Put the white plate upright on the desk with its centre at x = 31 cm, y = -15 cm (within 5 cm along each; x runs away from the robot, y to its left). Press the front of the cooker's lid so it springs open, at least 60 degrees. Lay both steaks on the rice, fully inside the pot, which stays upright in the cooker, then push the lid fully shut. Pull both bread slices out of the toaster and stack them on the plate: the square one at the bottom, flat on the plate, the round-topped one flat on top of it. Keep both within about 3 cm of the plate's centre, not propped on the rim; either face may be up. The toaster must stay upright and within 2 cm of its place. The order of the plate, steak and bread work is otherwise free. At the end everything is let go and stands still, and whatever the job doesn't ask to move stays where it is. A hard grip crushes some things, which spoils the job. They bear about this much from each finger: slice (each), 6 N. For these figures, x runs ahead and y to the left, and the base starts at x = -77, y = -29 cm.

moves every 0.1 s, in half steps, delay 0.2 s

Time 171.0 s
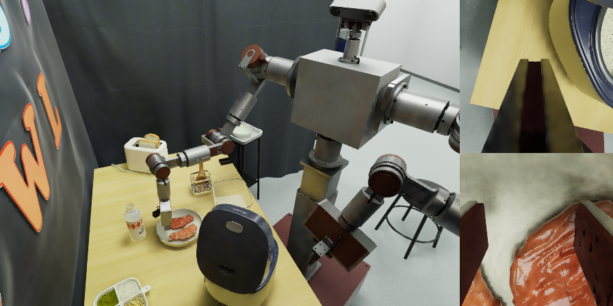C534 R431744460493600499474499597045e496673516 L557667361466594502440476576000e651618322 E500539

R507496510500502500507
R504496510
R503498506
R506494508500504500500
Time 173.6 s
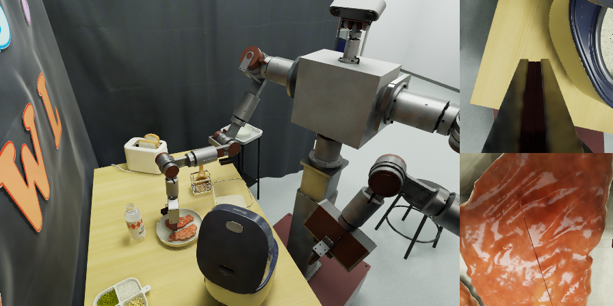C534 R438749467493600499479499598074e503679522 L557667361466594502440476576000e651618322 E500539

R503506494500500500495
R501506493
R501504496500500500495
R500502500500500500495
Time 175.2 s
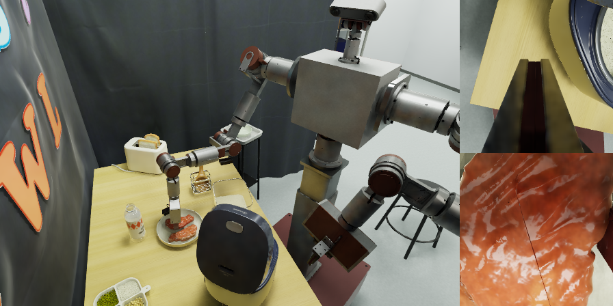C534 R440748466494600499479500598061e504679522 L557667361466594502440476576000e651618322 E500539

R500472500
R500474500
R499474499
R500486500
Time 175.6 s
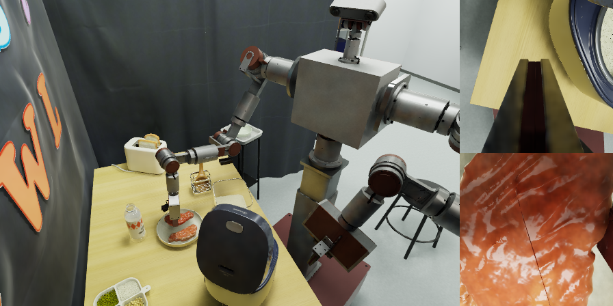C534 R440742466494600499479500598061e504679521 L557667361466594502440476576000e651618322 E500539

hold
hold
hold
R518478470500486503500e507496484
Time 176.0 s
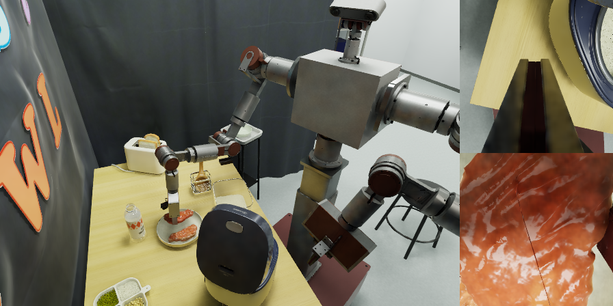C534 R439739466494600499479500598061e504678520 L557667361466594502440476576000e651618322 E500539

R569424400500454508500e524486451
R625364335500422517500e543474417
R662328318501406525500e557466405
R663334349501414528500e556464415
R615386408499444521500e538474445
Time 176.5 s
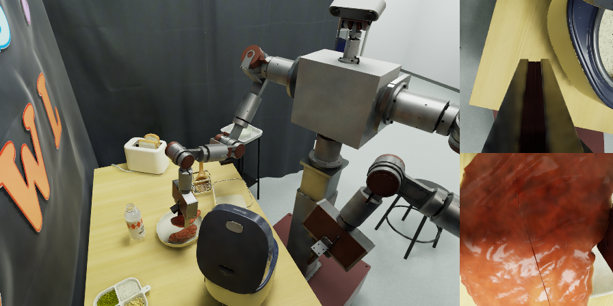C534 R458719443486599496441495581061e510675511 L556667362466594502441476577000e650618321 E500539

R547454465497480509500e515488478
R508492494
hold
hold
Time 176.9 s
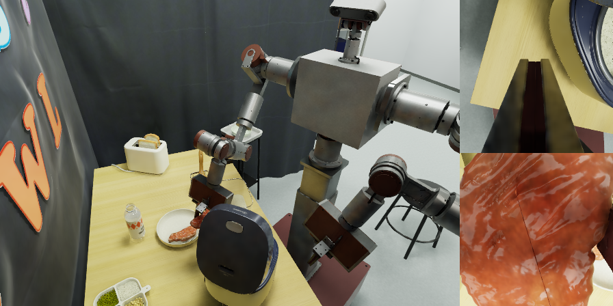C534 R477700425476596488418487556061e517671499 L557667361466594502440476576000e652618322 E500539

hold
R550502459499482499500e517494488
R667502375490442496500e556484465
R764494329483418495500e588476451
R730488374484434496500e574478463
R606490449493472499500e534490485
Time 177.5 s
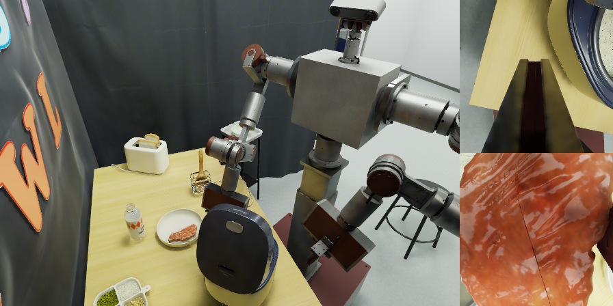C534 R499701410483596479406491533061e523669496 L556667362466594502440476577000e651618321 E500539

R520498491
hold
hold
hold
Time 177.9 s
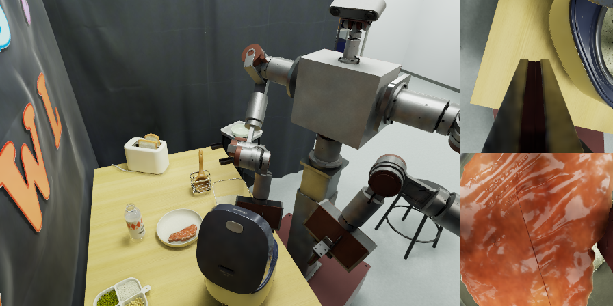C534 R522699398489595471401493513061e531667492 L557667361466594502440476576000e652618322 E500539

R494516497e496504504
R474558492e489514517
R453604494e484524529
R445628502e481530537
R449620509e482526536
R465582511e488518524
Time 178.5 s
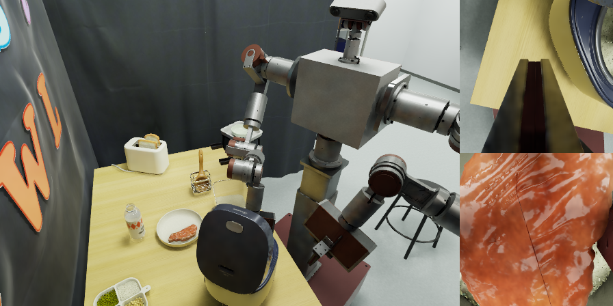C534 R515714397489595471401493513061e528670495 L557667361466594502440476576000e652618322 E500539

R486534506e495508511
R499506501
hold
hold
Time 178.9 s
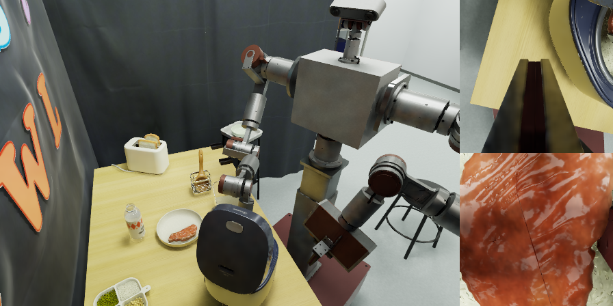C534 R509728399489595471401493513061e526673500 L557667361466594502440476576000e652618322 E500539

hold
R500500500500500500514
R500500500500500500514
R500500500500500500505
hold
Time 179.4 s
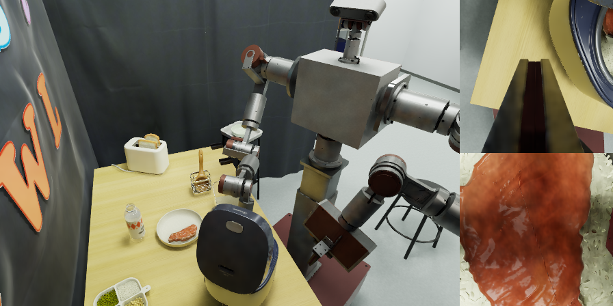C534 R509728399489595471401493513072e526673500 L557667361466594502440476576000e652618322 E500539

hold
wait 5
R507482498e501496496
R525438494e508488483
R545394491e516476469
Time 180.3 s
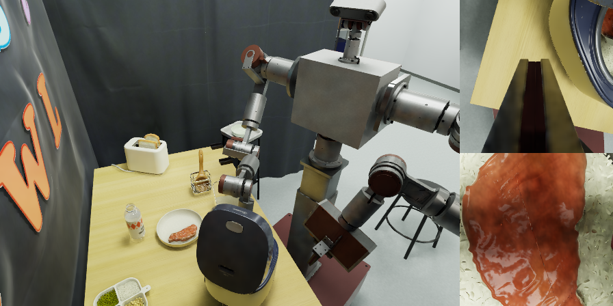C534 R509728399489595471401493513074e527673499 L557667361466594502440476576000e652618322 E500539

R555372495e520472461
R550382503e519472466
R534422505e512482479
R514470503e505492491
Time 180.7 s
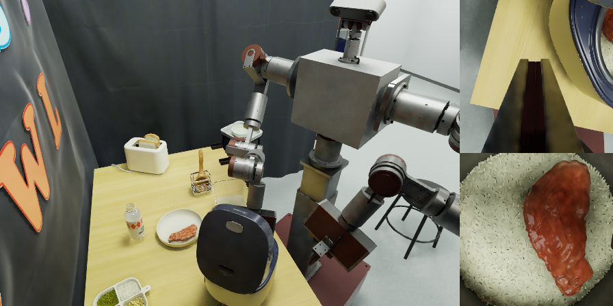C534 R518706398489595471401493513074e529669494 L557667361466594502440476576000e651618322 E500539

R503494500
hold
hold
hold
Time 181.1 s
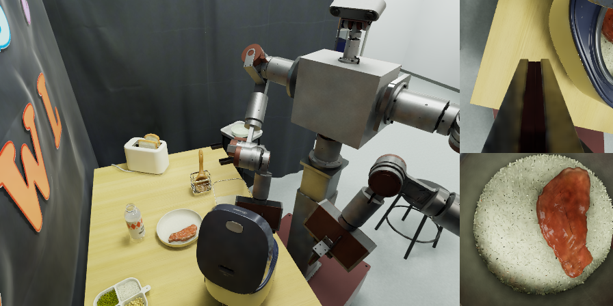C534 R521699398489595471401493513074e528667493 L557667361466594502440476576000e651618322 E500539

R440514528504518496500e465506511
R309530594514560488500e390514533
R221528651520592485500e337510557
R272508633514576491500e365502553
R398498563506532497500e440498528
R479498513
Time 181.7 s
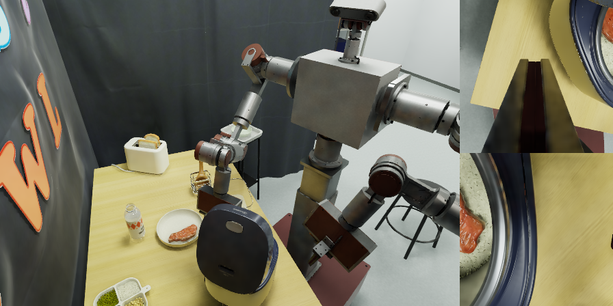C534 R483704419487598486417497555074e510668499 L557667361466594502440476576000e652618322 E500539

hold
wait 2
R468544525501508496500e488512524
R399638592507528487500e462536580
R352702658511546483500e446548623
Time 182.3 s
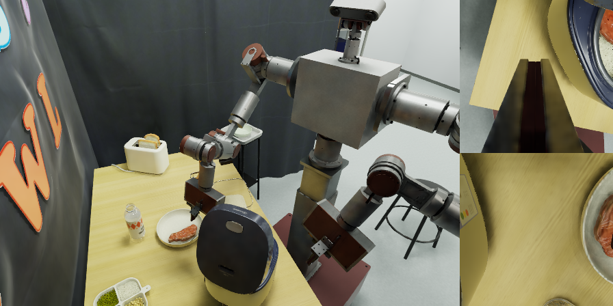C534 R474705425487598488422497563074e503669504 L556667362466594502440476577000e651618321 E500539

R378664649510540487500e455536607
R446572576506518494500e480514550
R489514514
R500500500
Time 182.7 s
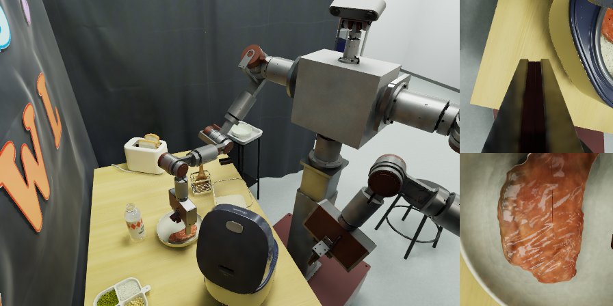C534 R451736450495600497440499580074e495676522 L556667362466594502440476577000e651618321 E500539

hold
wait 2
R500510497500506500505
R500520494500510500505
R501524493500510500500
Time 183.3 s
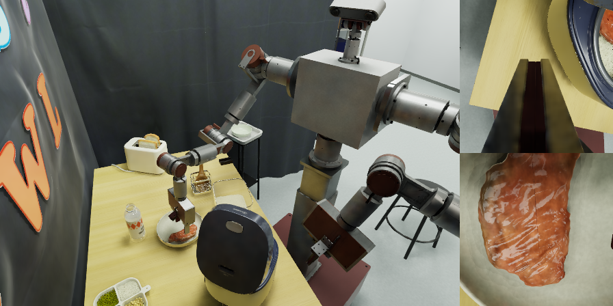C534 R450737451495600497442500581076e495676523 L556667362466594502441476577000e650618321 E500539

R501526496500512500500
R501526496500510500500
R501524496500508500500
R501522499500506500495
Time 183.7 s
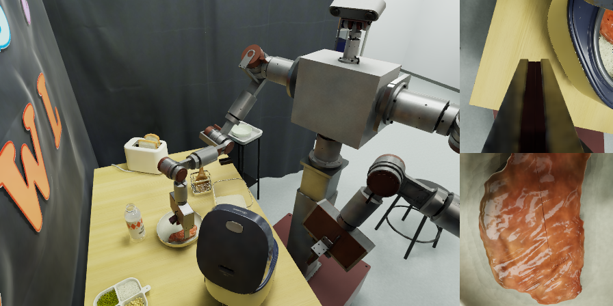C534 R450742450494600497448500586079e496676522 L556667362466594502441476577000e650618321 E500539

R500520500500502500495
R497516503500500500495
R496512507500500500495
R497512509500500500495
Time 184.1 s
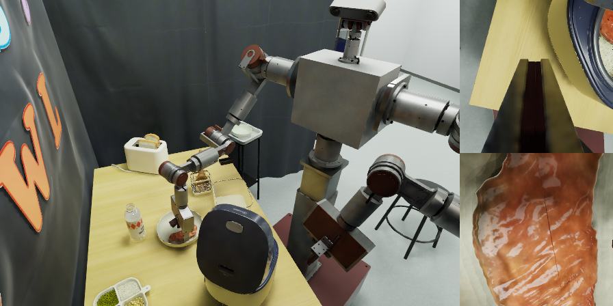C534 R450746449494600497451500587074e497677522 L556667362466594502441476577000e650618321 E500539

R496512510
R495512509
R495512509
R499508504500500500495
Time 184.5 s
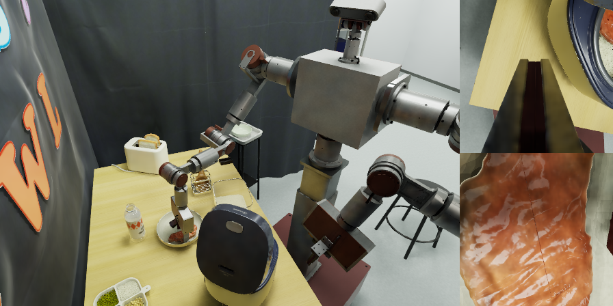C534 R450749451494600497451500587070e497677523 L556667362466594502440476577000e650618321 E500539

R500502500500500500495
R500500500500500500495
R500500500500500500495
R500500500500500500495
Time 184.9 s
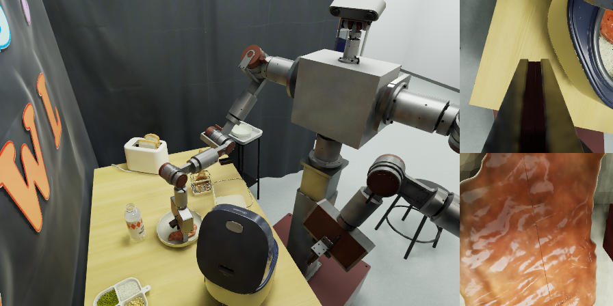C534 R449750452494600497452500587066e497678523 L556667362466594502440476577000e651618321 E500539

R500500500500500500495
R500500500500500500495
R500500500500500500495
R500500500501500501495
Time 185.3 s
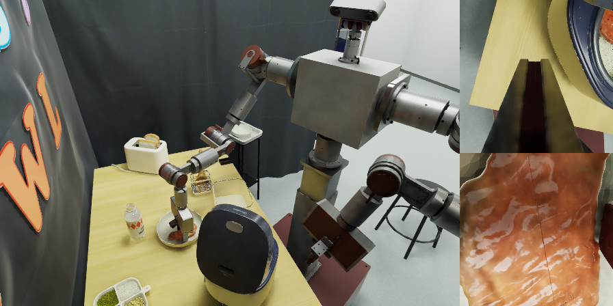C534 R449750452494600497452500587062e497678523 L556667362466594502440476577000e651618321 E500539

R500490500501500501509
R500478497
R499474499
R500472500
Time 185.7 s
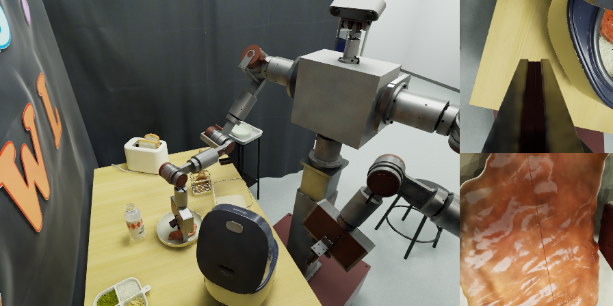C534 R450749452494600498452499588061e497678523 L556667362466594502440476577000e651618321 E500539

R500472500
R500472500
R499474499
R499476499
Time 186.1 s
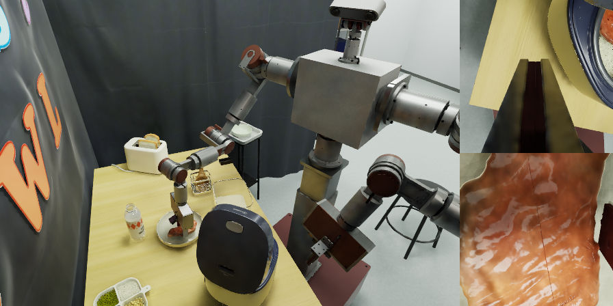C534 R450743452494600498451499587062e497677523 L556667362466594502440476577000e651618321 E500539

R500486500
R500496500
hold
hold
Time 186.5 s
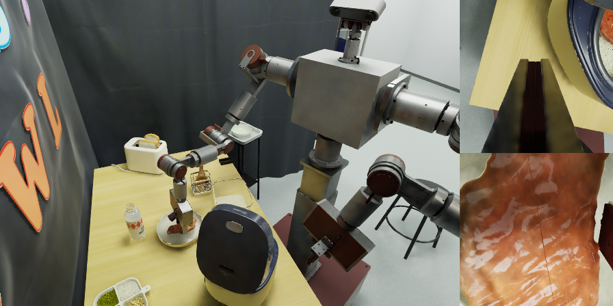C534 R450740452494600498451499587062e496676522 L556667362466594502440476577000e650618321 E500539

R521476473498490496500e498492484
R573418415493464487500e494474448
R629354364485436481500e495452412
R658318360484420482500e497436395
R649328396487424488500e499436405
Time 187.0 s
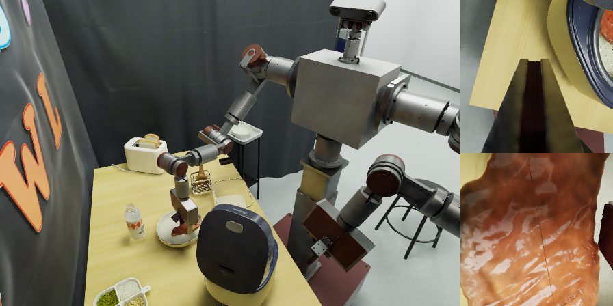C534 R460728441502600494436506577062e495673516 L556667362466594502441476577000e650618321 E500539

R602384442493448493500e501454438
R540452478497480497500e502480474
R507492496
hold
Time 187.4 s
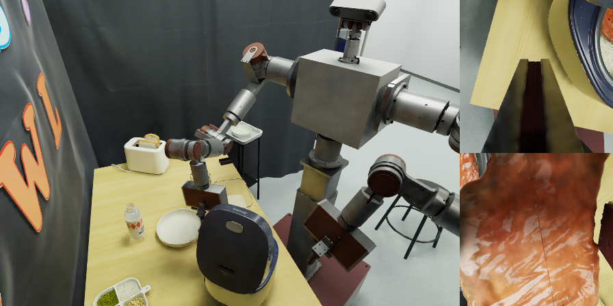C534 R485698422514598489410517540062e495662499 L557667361466594502440476576000e651618321 E500539

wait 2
R546510475494486503500e535510489
R648522424480456509500e614528471
R728516392468436513500e675532462
R697498415472450509500e649518474
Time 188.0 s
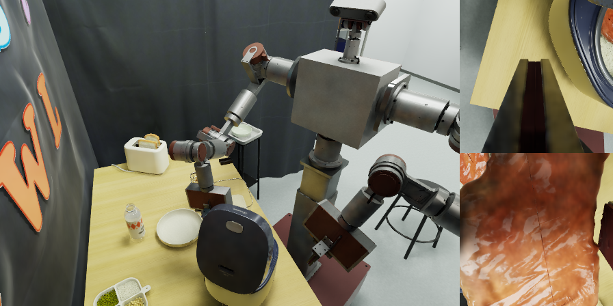C534 R493700417513598487406516530062e501663497 L556667361466594502440476577000e651618322 E500539

R594494465489480503500e569504488
R520498494
hold
hold
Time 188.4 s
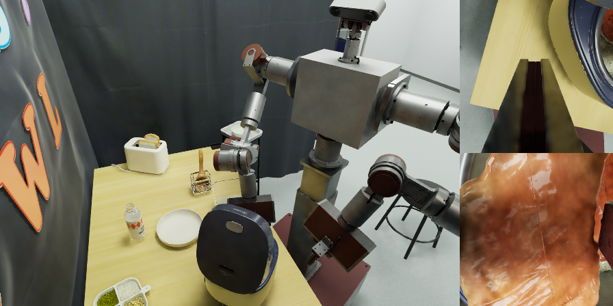C534 R524701404513596477401513500062e524667493 L556667361466594502440476577000e651618322 E500539

hold
R499516496e503504503
R500558489e514512511
R501604484e526520519
R504626490e532524525
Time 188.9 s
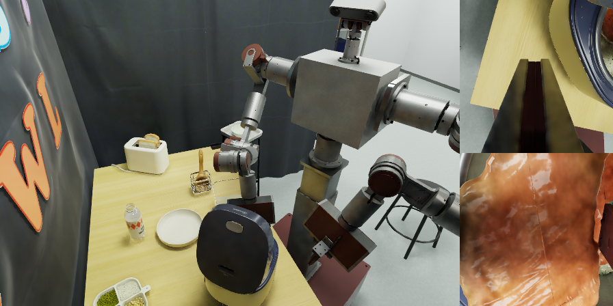C534 R524704403512596476401513501062e525667493 L557667361466594502440476576000e651618322 E500539

R507620498e530522523
R507582504e520514517
R506534503e509506508
R501506499
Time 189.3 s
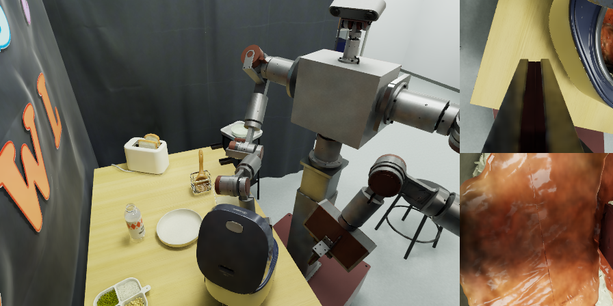C534 R524727401513596477401513501062e530671497 L557667361466594502440476576000e651618322 E500539

R498508493
hold
hold
hold
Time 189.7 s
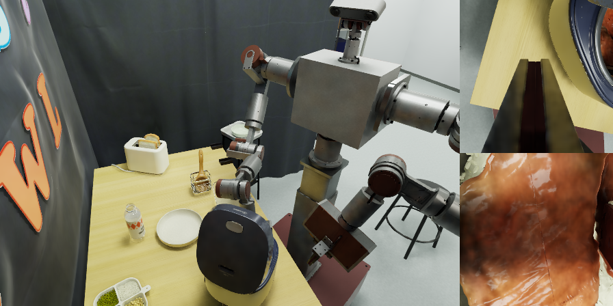C534 R525729401513596476401513501062e531672498 L557667361466594502440476576000e651618322 E500539

R500500500500500500514
R500500500500500500514
R500500500500500500505
hold
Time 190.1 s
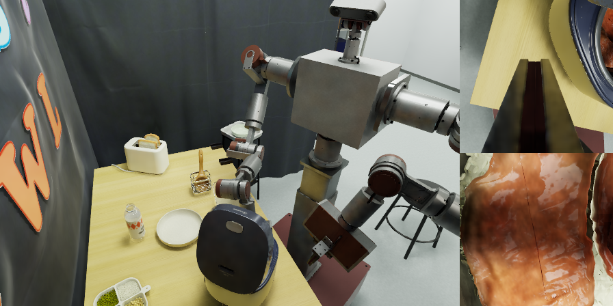C534 R525729401513596476401513501073e531672498 L557667361466594502440476576000e651618322 E500539

hold
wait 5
R499482499e494498497
R496438499e486490489
R493392502e476482479
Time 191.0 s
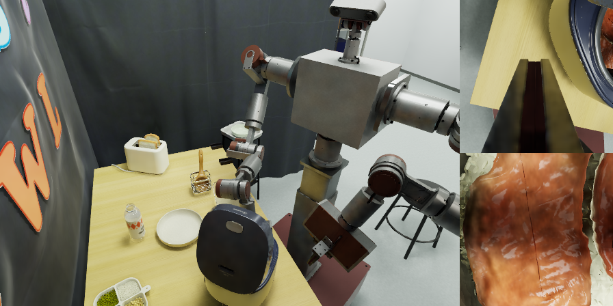C534 R525729401513596476401513501075e530671498 L557667361466594502440476576000e651618322 E500539

R495372509e470478477
R497384514e473478479
R499424513e483486486
R499470504e491494495
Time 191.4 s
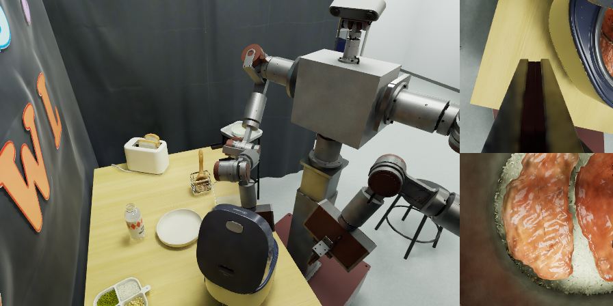C534 R524707403513596477401514501075e526668494 L557667361466594502440476576000e651618322 E500539

R500496500
hold
hold
hold
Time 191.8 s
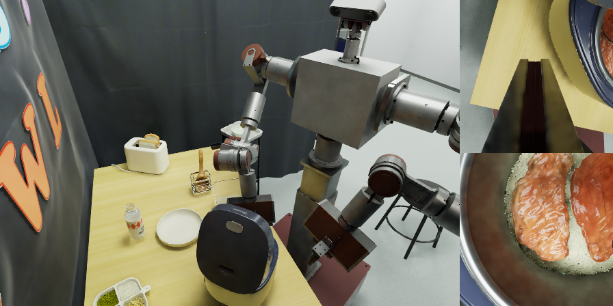C534 R524700404513596476401513501075e523667493 L557667361466594502440476576000e651618322 E500539

R459504508499512501500e490508510
R355512533494542506500e470526537
R240520577490572513500e448542569
R181524635492588520500e438548590
R311516595496554513500e464528557
R346508602499544513500e471522550
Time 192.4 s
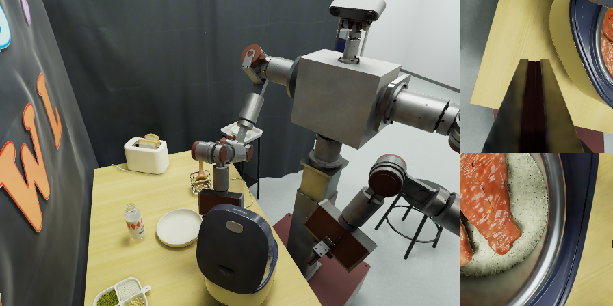C534 R486703415496595470407508537075e517672501 L557667361466594502440476576000e652618322 E500539

R355502605499542513500e474520547
R421502563500524508500e485510527
R486502512
R500500500
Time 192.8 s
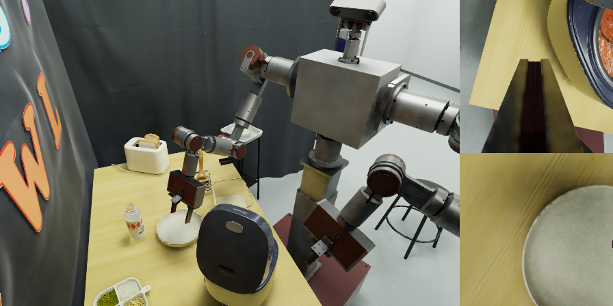C534 R453704436477594473424501565075e510677512 L556667362466594502441476577000e651618321 E500539

hold
hold
R486500509e493500502
R447500538503510500500e480496506
R400496579506522500500e462494514
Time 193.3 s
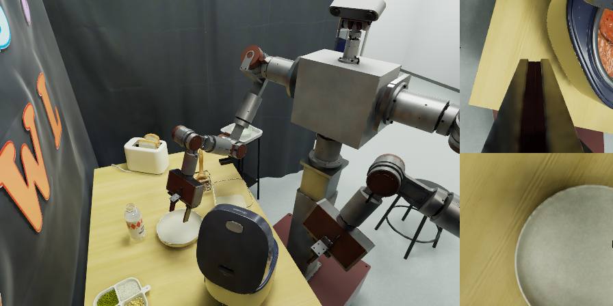C534 R452704437476593473425500566075e509677513 L556667362466594502441476577000e650618321 E500539

R360490621507530501500e445490523
R334484660509536503500e433486530
R326478696509542503500e422482539
R331470726508548500500e415476546
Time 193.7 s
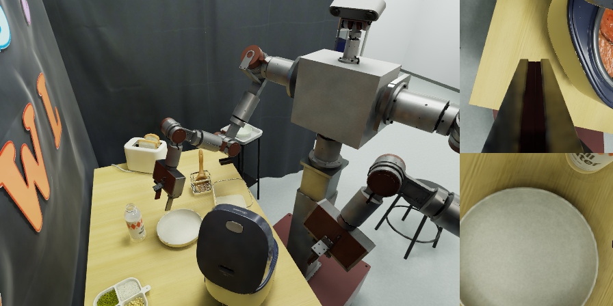C534 R429703456472594481437497578075e501675517 L556667362466594502440476577000e651618321 E500539

R347464746506550497500e411468550
R372460757501550496500e413464556
R403460757500548494500e418462560
R433462743497546494500e425460561
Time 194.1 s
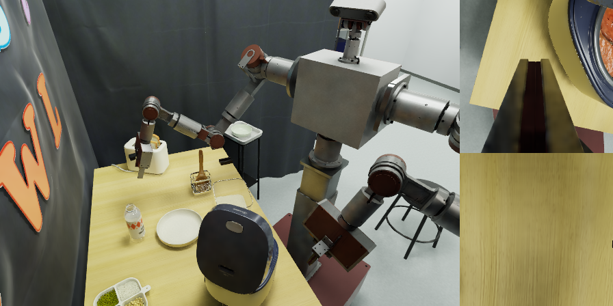C534 R395697504469595496467493594075e483670526 L556667362466594502440476577000e651618322 E500539

R459466719494542494500e433460558
R480470689493536493500e443462553
R493476651491528495500e454466548
R499484608493520496500e468474536
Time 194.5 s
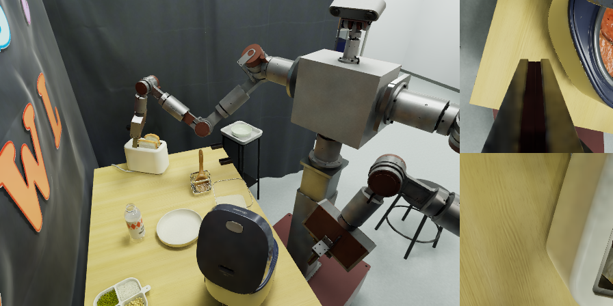C534 R382689553473596503498496600075e469662538 L556667362466594502440476577000e651618322 E500539

R503490561497512497500e482486522
R500496523e493496507
R500500506
hold
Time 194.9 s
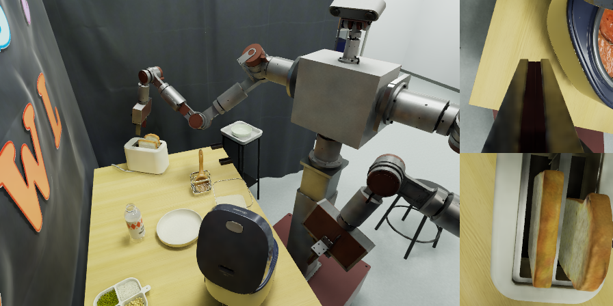C534 R382686573477597503511500599075e463657545 L556667362466594502441476577000e650618321 E500539

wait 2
L486498495e489506503
L450488483496498504500e459520517
L410478475493496507500e426536532
L386474477494494506500e398546549
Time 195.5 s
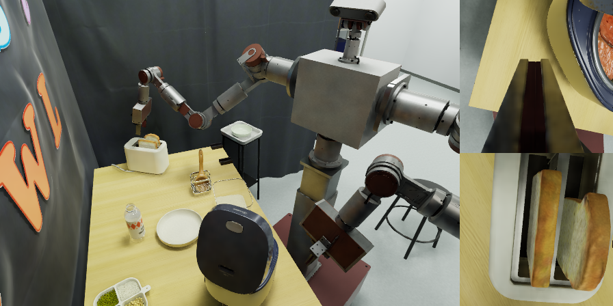C534 R382686573477597503511500599075e463657545 L553667360465594501440476577000e647620323 E500539

L382474487499494504500e384550566
L395482502503494500500e385548576
L417494514506494494500e397538578
L441500521507496493500e419526567
